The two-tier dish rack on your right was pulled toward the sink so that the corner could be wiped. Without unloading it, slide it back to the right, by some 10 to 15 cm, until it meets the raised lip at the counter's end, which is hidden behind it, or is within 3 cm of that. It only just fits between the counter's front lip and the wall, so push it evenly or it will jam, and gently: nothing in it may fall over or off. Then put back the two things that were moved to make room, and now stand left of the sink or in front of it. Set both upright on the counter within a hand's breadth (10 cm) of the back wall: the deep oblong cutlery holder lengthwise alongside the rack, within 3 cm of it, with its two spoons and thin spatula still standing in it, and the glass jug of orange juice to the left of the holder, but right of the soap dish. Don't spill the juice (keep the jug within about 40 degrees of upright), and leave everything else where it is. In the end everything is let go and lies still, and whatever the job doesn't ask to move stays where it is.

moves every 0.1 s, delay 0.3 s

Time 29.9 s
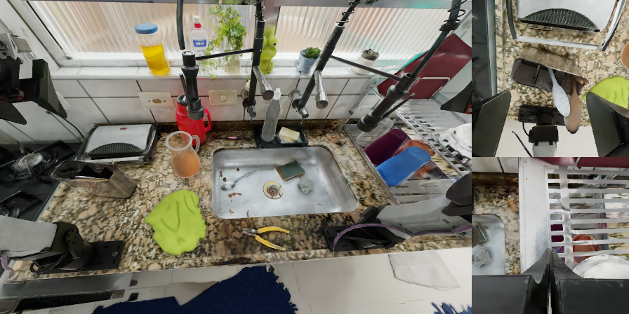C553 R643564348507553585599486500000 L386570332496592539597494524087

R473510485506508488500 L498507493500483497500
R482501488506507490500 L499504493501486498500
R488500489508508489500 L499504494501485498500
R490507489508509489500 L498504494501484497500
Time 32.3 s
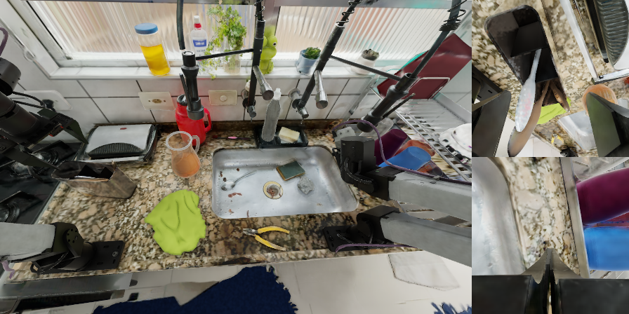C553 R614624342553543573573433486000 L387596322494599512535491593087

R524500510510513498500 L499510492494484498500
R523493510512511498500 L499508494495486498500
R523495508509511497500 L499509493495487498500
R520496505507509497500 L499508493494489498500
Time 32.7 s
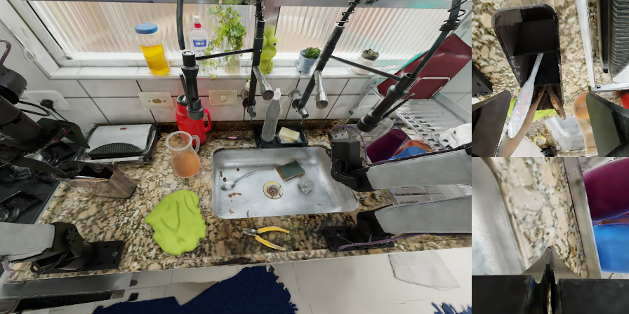C553 R618630345562540567569431477000 L387599321496600507520494598087

R515494504506507497500 L499506494495492499500
R514492504506506497500 L499505494495495499500
R513493503505505497500 L499505493495497499500
R514493503504505497500 L499505493495498499500
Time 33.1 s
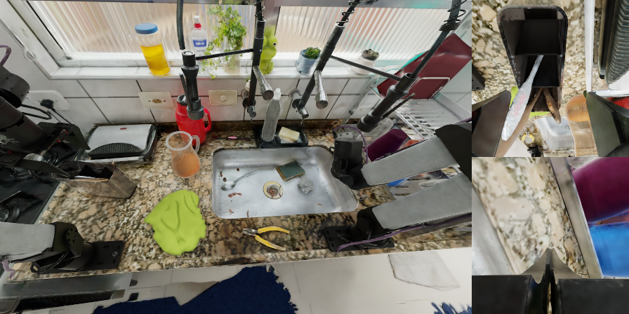C553 R624632347568537564566432468000 L387601321496600505510495599087

R513494503504505497500 L499505493495499499500
R512495503503505497500 L499505492495499499500
R511495503503504498500 L499505492495500499500
R508493503503503498500 L499504492495500499500
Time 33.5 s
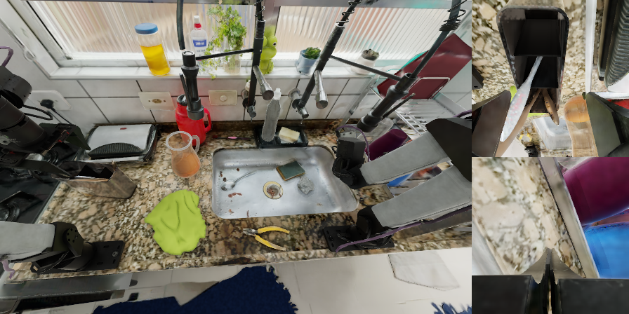C553 R627632347571534562564432464000 L387602321497600504508496600087

R506492504504503498500 L499503493496499499500
R503493504503502498500 L499503493496499499500
R503493504503502499500 L499502493496499500500
R503493504503502499500 L500502493496500500500
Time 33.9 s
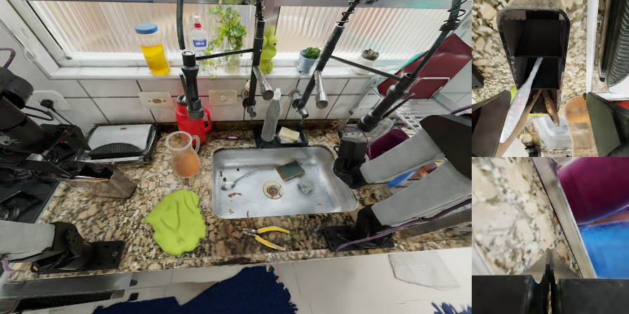C553 R629632347572534560563432463000 L387602321497600503508497600087

R503493504503502499500 L501502493497500500500
R503493504503502499500 L501501493497500500500
R503493503503502499500 L501500494
R503494502 L500499496
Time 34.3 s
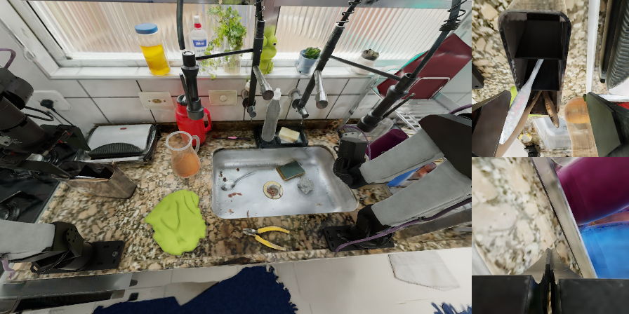C553 R629632347572534560563432463000 L387603321497600502507498600087

R502496500 L501499496
R501498500 L500499498
hold
hold
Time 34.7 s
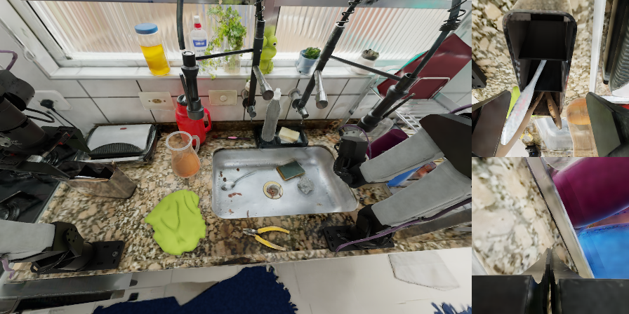C553 R629631348573532560562432461000 L387603320497600500507500600087

hold
hold
hold
R503500500
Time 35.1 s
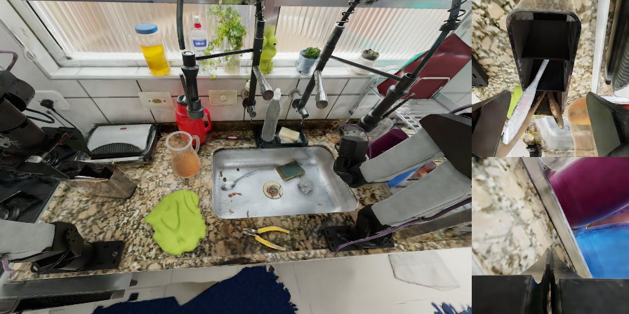C553 R630631348574531560561432460000 L387603319497600499507501600087

R506500501
R508500501
R507501502
R506503503499497501500
R503504504498496501500
R503506504498495501500
R503507504498495502500
